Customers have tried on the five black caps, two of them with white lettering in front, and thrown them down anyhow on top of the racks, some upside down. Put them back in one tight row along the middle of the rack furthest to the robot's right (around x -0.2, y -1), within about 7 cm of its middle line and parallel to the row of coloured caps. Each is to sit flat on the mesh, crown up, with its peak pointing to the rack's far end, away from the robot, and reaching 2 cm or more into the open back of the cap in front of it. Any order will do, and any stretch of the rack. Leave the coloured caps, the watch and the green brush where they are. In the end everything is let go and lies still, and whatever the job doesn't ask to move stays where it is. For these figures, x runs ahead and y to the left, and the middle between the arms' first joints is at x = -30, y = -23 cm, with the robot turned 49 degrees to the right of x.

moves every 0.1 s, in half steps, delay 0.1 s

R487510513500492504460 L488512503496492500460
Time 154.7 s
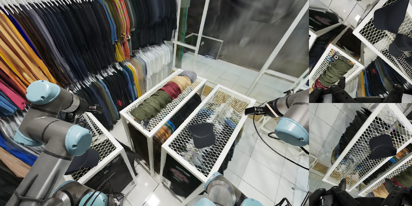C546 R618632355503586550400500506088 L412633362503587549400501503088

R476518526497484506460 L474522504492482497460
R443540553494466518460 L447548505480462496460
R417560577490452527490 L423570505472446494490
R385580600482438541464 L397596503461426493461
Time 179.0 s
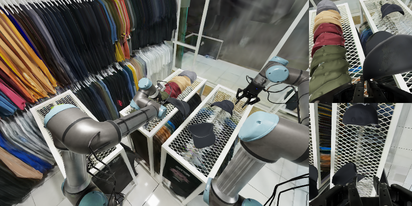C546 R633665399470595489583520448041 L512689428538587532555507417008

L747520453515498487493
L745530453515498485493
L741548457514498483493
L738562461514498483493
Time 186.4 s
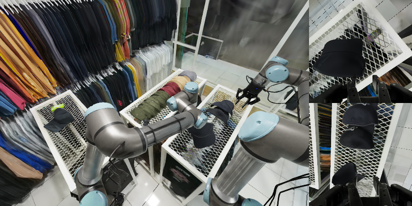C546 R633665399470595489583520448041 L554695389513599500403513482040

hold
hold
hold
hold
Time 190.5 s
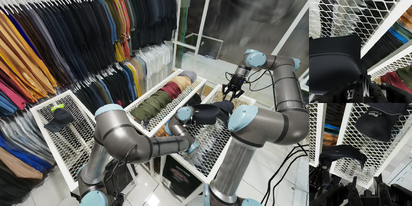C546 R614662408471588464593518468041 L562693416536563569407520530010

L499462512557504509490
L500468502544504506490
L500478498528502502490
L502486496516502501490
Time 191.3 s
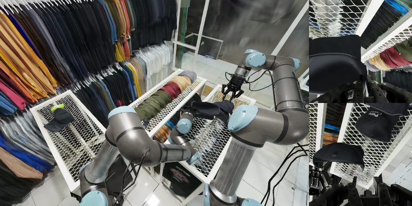C546 R614662408471588464593518469041 L562687418536540584407505537010

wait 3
R495516493
R489534487
R482566480498498500500
R472590475498496500500
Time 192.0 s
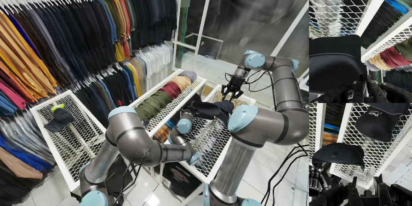C546 R614664407471588463593518469041 L562687418536539584407505538010

R472598475498494502500
R472598477498494502500
R476584480
R478572480
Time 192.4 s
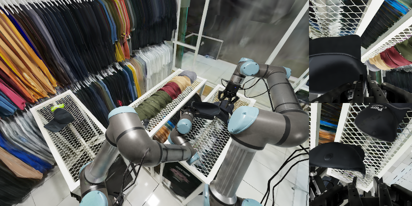C546 R611675405471588462594518470041 L562687418536540584407505538010

R481558482
R483548484
R487534489500500500460
R491520491500500500460
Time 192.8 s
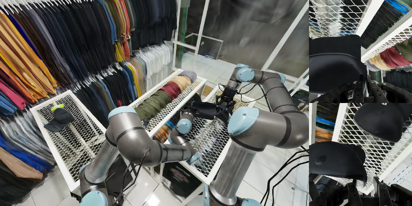C546 R609683403471587461594518471041 L562687418536540584407505538010

R494510495500500500460
R496504498
R498500498500500498472
R500500498500500498486
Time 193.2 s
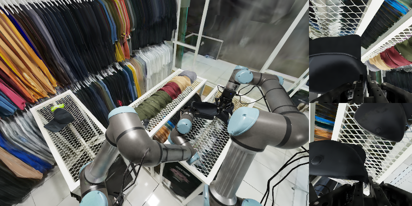C546 R608685402471587461594518471013 L562687418536540584407505538011

R500500498500500498489
R500500500500500500489
R500500500500500500489
hold
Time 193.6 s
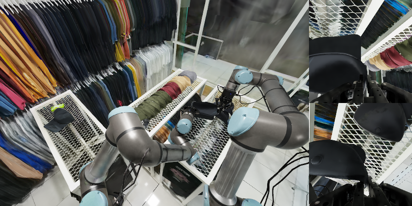C546 R608685402471588461594518471011 L562687418536540584407505538011

hold
L500500500500500500530
L500500500500500500530
L500500500500500500530
L500500500500500500530
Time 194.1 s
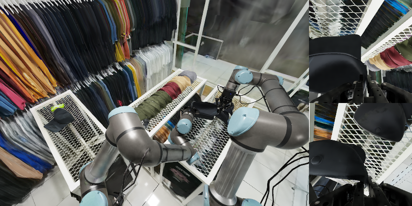C546 R608685402471588461594518471011 L562687418536539584407505538013

L493494483500500500525
L487486467500500500510
L472470433
L462456408
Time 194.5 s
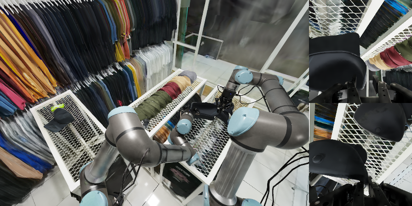C546 R608685402471588461594518471011 L562686417536539584407505538040

R498486502508492497490 L453452399500498502500
R494472503516486495490 L447452399500498504500
R501446508529480490490 L432466428497498516500
R507424511539476487490 L417478457494496526500
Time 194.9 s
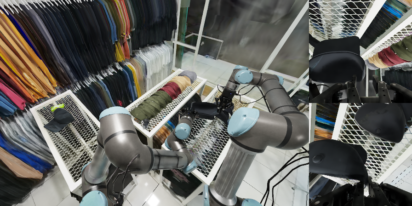C546 R607684402473589463595518474011 L557681406536540585407504537040

R534420519545484486490 L389498502488494545500
R558424527548494484490 L362514540483492559500
R590448544550508480490 L331530573474492572500
R619472561550520476490 L309540594467490579500
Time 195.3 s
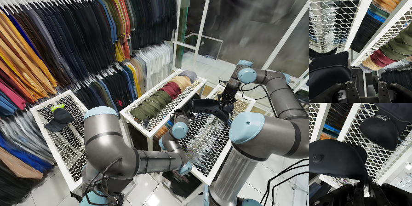C546 R610675404480595477597517483011 L545680404527548583407491535040

R643508589555528469490 L290546600461490579500
R659536612557532463490 L280546599455490578500
R667558633560534459490 L271546590452490572500
R670572645562534459490 L264544582448490568500
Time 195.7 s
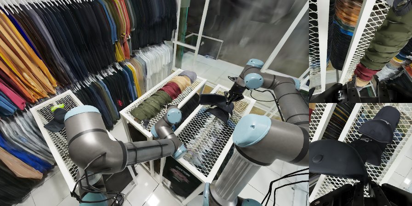C546 R626675414490600500597509477011 L521685416505565576413466535040

R673580652562534461490 L259542571444490561500
R673584656563532465490 L256538561441488555500
R677584652565530470490 L253536551437488549500
R680584648567528472490 L252536540436486545500
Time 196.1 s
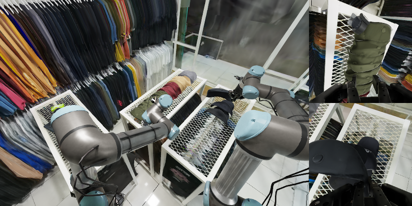C546 R647685433508596526594501465011 L493690426482579559422452540040

R681586636567526474490 L250538532434484538500
R682588624567524474490 L251536526433484532500
R670590601562522475490 L251536520433482526500
R658590580560518477490 L251534518432480520500
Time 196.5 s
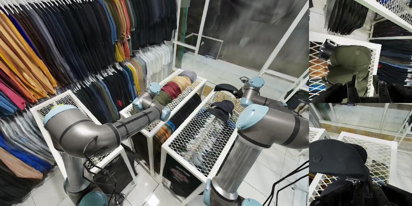C546 R668695451523584550589502455011 L463695431465587535428451549040

R628588553550514480490 L252534516433480514500
R603586533544512484490 L252534516433480510500
R571576516531508489490 L251534518436480502500
R544566504521506492490 L251534520438480499500
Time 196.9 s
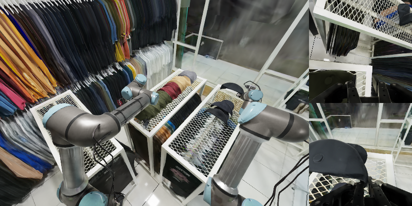C546 R685705459533569565587505450011 L434699433457590507427460555040

R524546498512504495490 L253534522442482493500
R512530497506502499490 L255534527447482489500
R506516497 L255534529453486486500
R502508498 L254532531457490484500
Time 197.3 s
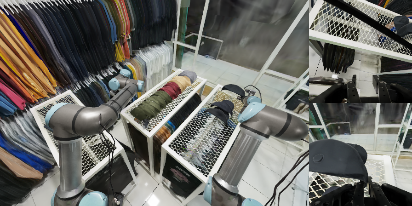C546 R689711459536563569586506449011 L404703437458589482422475557040

R502504498 L254530531464494481500
L254526531468498479500
L253526526472502479500
L253524522476506478500
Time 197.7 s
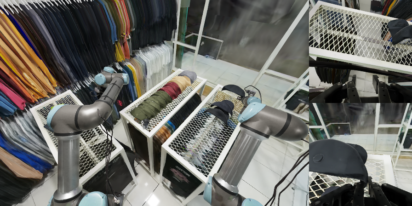C546 R689712459536563569586507449011 L375706441465588467419490558040

L256524511480510478500
L259526501484512479500
L278528491488514481500
L295530482491514483500
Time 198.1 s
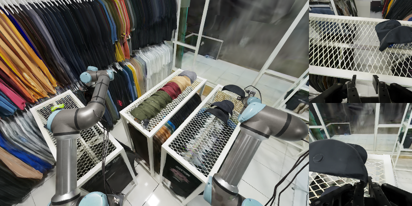C546 R689712459536563569586507449011 L346709444472587460421502561040

L327534477495514488500
L354536475497512490500
L392536476497508494500
L422536479498506496500
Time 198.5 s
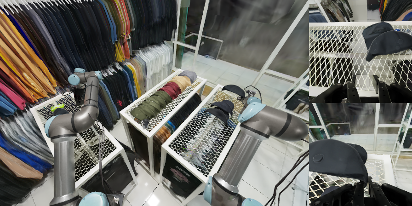C546 R689712459536563569586507449011 L324712441475588459424508565040

L451526486
L473520490
L487514493
L492510495
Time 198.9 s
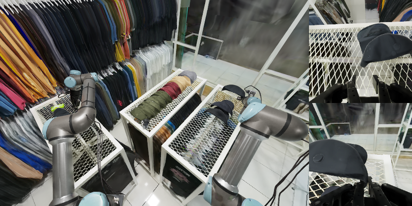C546 R689712459536563569586507449011 L317715440475588460426509566040

L496504498
L498502498
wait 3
R494516495500498496490 L497516492
R491532491501496494490 L493530487
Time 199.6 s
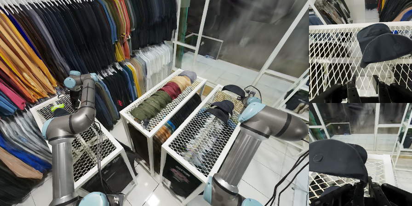C546 R689712459536563569586507449011 L317716439475588460426510566040

R485554485499494492490 L482560472
R480576480499494490490 L475578462
R478584478499494492490 L470584455
R478588478499496494490 L468584451
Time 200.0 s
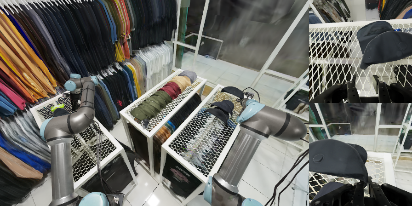C546 R688717458537562569587504451011 L315723436475588459426510566040

R481580482 L468568453
R485570485 L470554455
R489558489 L471538461
R493548493 L473526465
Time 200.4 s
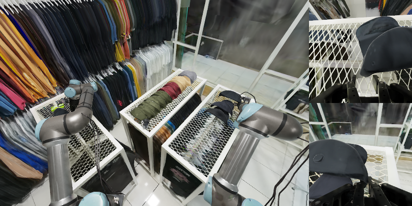C546 R686726455537561570588502452011 L311733431476588459426510566040

R494536495 L480516476502498500460
R496524498 L485506485502498500460
R498516498500500502518 L493500491502498500460
R498510500500500502518 L496496498
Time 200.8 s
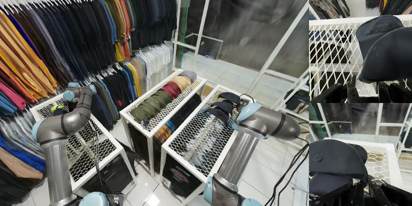C546 R686730455537561570588502452011 L308736427476588459426510566036

R498508500500500502518 L498494500502500500468
R498506500500500500518 L500494502502500500482
R500506500500500500511 L500496502502500500482
R500504500 L502496502500500500483
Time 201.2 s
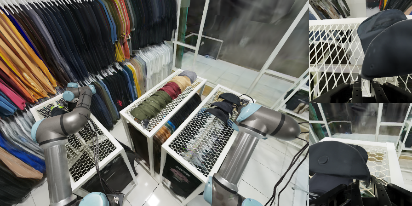C546 R685731455537561570588502452029 L308735427476588459425510566018

hold
hold
hold
hold
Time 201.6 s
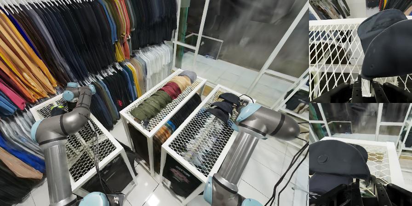C546 R685732455537561570588502452029 L308735427476588460425510566018

hold
L500506500
L500506500
L500506498
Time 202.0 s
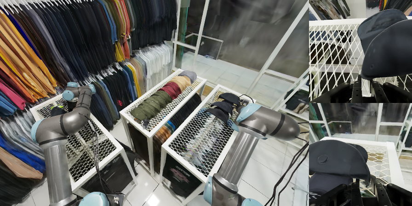C546 R685732455537561570588502452029 L308735427476588459425510566018

hold
hold
hold
hold
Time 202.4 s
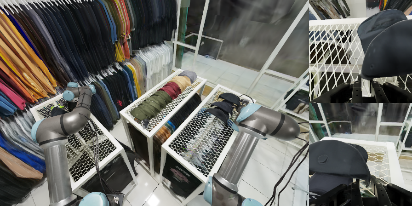C546 R686732455537561570588502452029 L308735427476588459425510566018

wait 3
L500496502
L500496502
R493490485 L500476502
R484480473 L500458502
R472464449 L504434502500502500490
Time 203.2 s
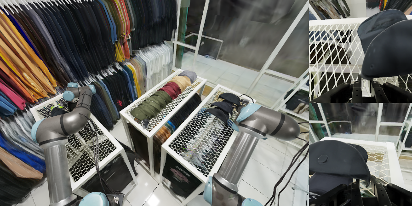C546 R685731455537561570588502452029 L308735427476588459425510566018

R464450431 L510416503500504500490
R472438425 L541414510496516498490
R483432424500502498500 L571416514492528495490
R516422433500506498512 L620422523487546491490
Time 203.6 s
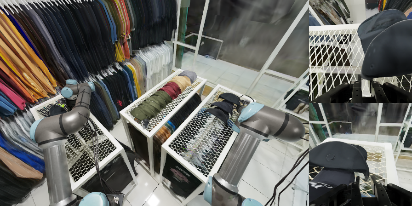C546 R682726448537561570588502452029 L310726427475588459427511567018

R547414444500508496512 L662428526483562486490
R582398453500512496512 L694436529479576484490
R608388457500514496512 L716440527477586484490
R616386458500516498500 L729444524477590484490
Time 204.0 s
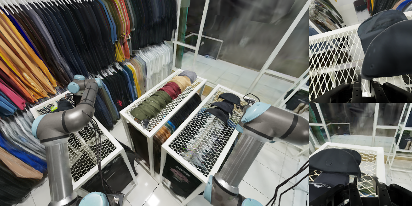C546 R686716441540561569586501449039 L327717430470587460445518582018

R618386458500516502500 L735448519477594484490
R604400459500516504500 L738448515479596484490
R592416458500516504500 L740450511479596484490
R571436464500514504500 L740448509483596484490
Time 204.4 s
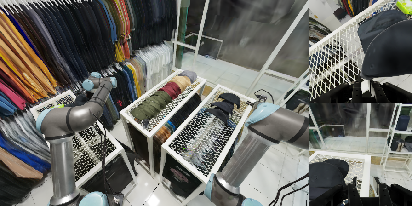C546 R699702436544561566583501444041 L355711433461586466481529594018

R557454469500512502500 L740448507485596485490
R538470477500508502500 L740446507487596485490
R525482484 L740444507489596483490
R515490491 L740444507493596483490
